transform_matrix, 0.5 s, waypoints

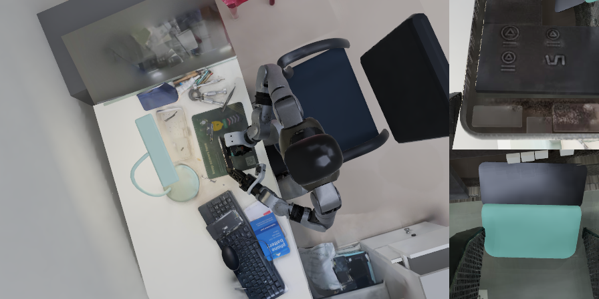R 176 -112 44, 56 10 -82, -21 -94 -26, 44. L 216 -47 77, 45 -84 -30, -28 19 -94, 71. Camera 242 -58 1486, -2 -5 -100, -92 40 0
right matrix: 0.799 -0.211 0.562 0.176 -0.320 -0.942 0.101 -0.112 0.509 -0.260 -0.821 0.044; gripper: 0.044
left matrix: -0.847 -0.280 0.452 0.216 -0.511 0.190 -0.839 -0.047 0.149 -0.941 -0.304 0.077; gripper: 0.071

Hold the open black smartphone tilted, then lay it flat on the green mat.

right matrix: 0.797 -0.214 0.564 0.183 -0.325 -0.940 0.101 -0.117 0.509 -0.264 -0.819 0.063; gripper: 0.030
left matrix: -0.847 -0.280 0.452 0.216 -0.511 0.190 -0.839 -0.048 0.149 -0.941 -0.304 0.078; gripper: 0.055
